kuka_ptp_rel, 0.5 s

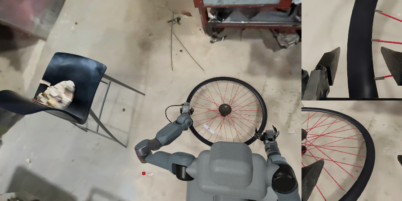R joints -113 71 27 123 13 -14 3, 304 -206 221, 81 13 -57, 15 -99 -2, 101. L joints 46 -33 29 -95 -78 21 -39, 453 329 108, 53 10 -84, -3 -99 -13, 59. Camera 4 -5 1959, 25 32 -91, 9 -95 -31

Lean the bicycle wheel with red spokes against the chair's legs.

L: PTP_REL {A1 -0.67, A2 -1.57, A3 0.44, A4 2.92, A5 1.01, A6 -0.17, A7 1.45}
L: GRIP(57.8)
